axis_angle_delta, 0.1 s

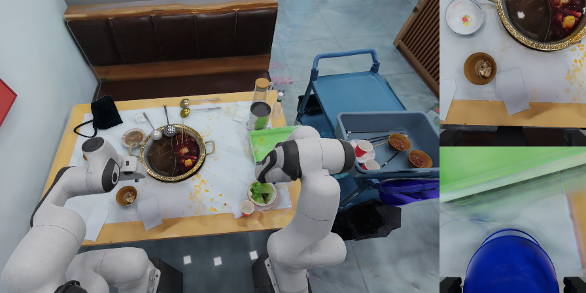R 437 -364 65, 1 0 -100, -21 -98 0, 78. L 327 329 356, 0 -2 -100, 2 -100 2, 78. Camera -124 -48 1258, 54 -3 -84, -8 -100 -2

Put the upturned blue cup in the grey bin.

right position: 0.0 0.0 0.0; rotation: 0.53 -0.85 -0.01 0.1; gripper: 7.3
